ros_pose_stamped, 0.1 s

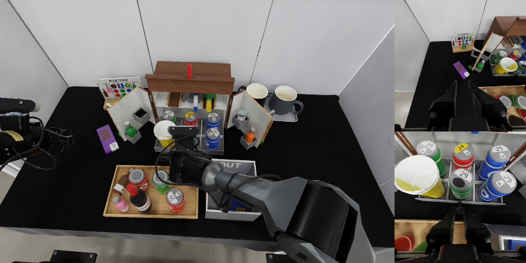R 334 -12 69, 59 2 -80, 3 -100 0, 14. L 296 297 222, 68 -2 -73, -3 -100 0, 23. Camera 21 -49 638, 57 1 -82, 2 -100 0
right_pose: {position: {x: 0.3341, y: -0.0119, z: 0.0685}, orientation: {x: -0.950, y: -0.015, z: -0.313, w: 0.005}}
right_gripper: {position: 0.0143}
left_pose: {position: {x: 0.2957, y: 0.2969, z: 0.2223}, orientation: {x: 0.930, y: -0.015, z: 0.366, w: 0.004}}
left_gripper: {position: 0.0229}

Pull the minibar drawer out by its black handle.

right_pose: {position: {x: 0.3152, y: -0.0120, z: 0.0677}, orientation: {x: -0.954, y: -0.021, z: -0.300, w: 0.003}}
right_gripper: {position: 0.0000}
left_pose: {position: {x: 0.2956, y: 0.2969, z: 0.2221}, orientation: {x: 0.931, y: -0.015, z: 0.366, w: 0.004}}
left_gripper: {position: 0.0239}
